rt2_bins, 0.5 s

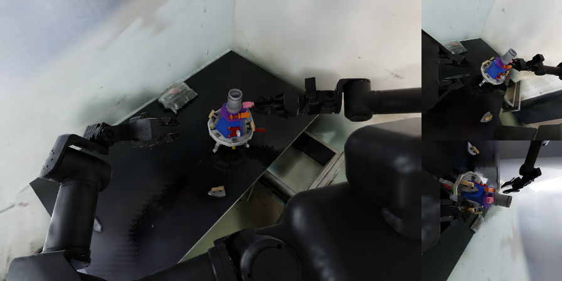R 483 44 151, 33 91 -24, 93 -27 25, 11. L 417 337 182, 35 -74 -57, -81 7 -58, 21. Camera -29 326 767, 54 -12 -83, -21 -98 1

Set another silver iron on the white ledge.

0 131 136 123 131 132 129 255 128 128 128 128 128 128 194
